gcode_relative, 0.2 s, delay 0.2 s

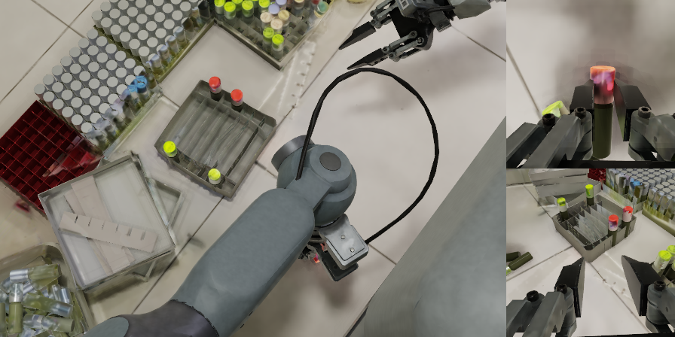R 283 -236 170, 46 72 -52, 85 -53 0, 34. L 149 5 12, -15 5 -99, 33 94 0, 15. Camera 131 192 1108, 16 -21 -96, -79 -62 0

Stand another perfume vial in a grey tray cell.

T1 G91 G1 X0.0 Y0.0 Z0.0 A0.0 B0.0 C0.0 S34.3
T2 G91 G1 X0.6 Y0.3 Z4.2 A0.0 B0.0 C0.0 S0.0
